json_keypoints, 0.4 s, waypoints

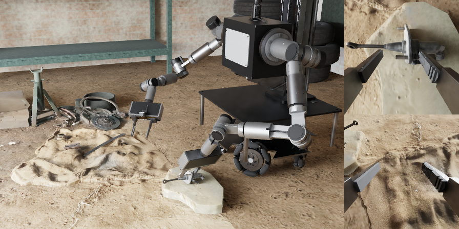R 513 -147 111, 44 62 -65, 81 -58 -1, 70. L 402 213 60, 13 -59 -80, -99 -15 -5, 55. Camera 976 1621 881, -32 -88 -34, -94 34 0
{"right": {"points": [460.7, -221.1, 189.3, 476.7, -120.5, 111.7, 549.5, -172.8, 110.7]}, "left": {"points": [386.1, 283.0, 156.3, 365.2, 207.1, 58.3, 439.1, 218.6, 62.3]}}

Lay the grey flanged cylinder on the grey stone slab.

{"right": {"points": [461.0, -221.3, 189.4, 476.7, -120.5, 111.8, 549.9, -173.0, 110.7]}, "left": {"points": [383.4, 295.9, 174.9, 361.3, 219.9, 76.8, 437.4, 231.6, 80.8]}}
